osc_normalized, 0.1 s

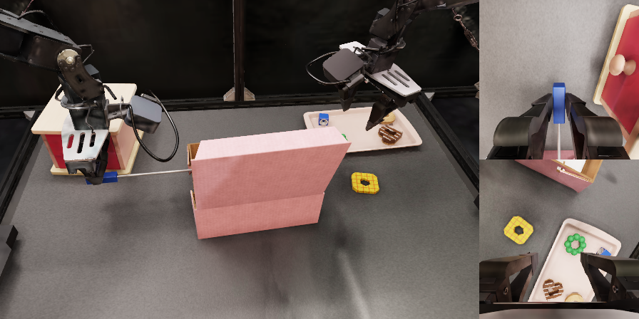R 235 -203 104, 5 14 -99, 88 46 11, 53. L 154 252 70, 0 0 -100, 100 8 0, 14. Camera -314 55 530, 73 -6 -69, -8 -100 0

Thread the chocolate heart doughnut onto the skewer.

[0.015, -0.042, -0.004, -0.040, -0.012, 0.020, -0.70, 0.000, 0.000, 0.000, 0.000, 0.000, 0.000, 1.00]
